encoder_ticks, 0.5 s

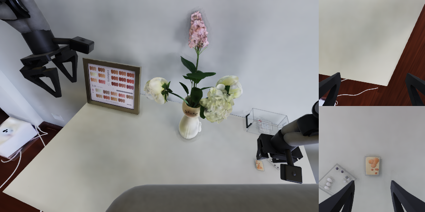R joints -73 74 -100 -103 -57 -34 -31, 314 -308 57, 1 0 -100, 21 98 0, 48. L joints -109 66 -100 -88 28 9 -87, 399 312 313, -21 -15 -97, -98 -2 22, 86. Torso joints 589. Base. Camera 65 61 575, 70 0 -72, 0 -100 0
1222,2886,907,876,1403,1660,1697,48,813,2798,914,1048,2370,2147,1055,86,589,0,0,2048

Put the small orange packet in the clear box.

1264,2855,907,906,1402,1697,1701,49,813,2798,914,1048,2370,2147,1055,86,589,0,0,2048
